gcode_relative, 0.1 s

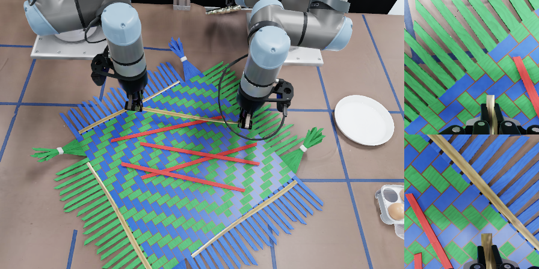R 353 -118 57, -1 0 -100, -99 14 1, 11. L 400 180 53, -1 -2 -100, 99 -12 -1, 8. Camera 870 14 802, -50 6 -87, 1 100 6

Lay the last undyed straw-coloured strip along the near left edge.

T1 G91 G1 X0.0 Y0.0 Z0.0 A0.0 B0.0 C0.0 S0.4
T2 G91 G1 X-0.1 Y0.1 Z-0.4 A0.1 B-0.1 C0.0 S0.0
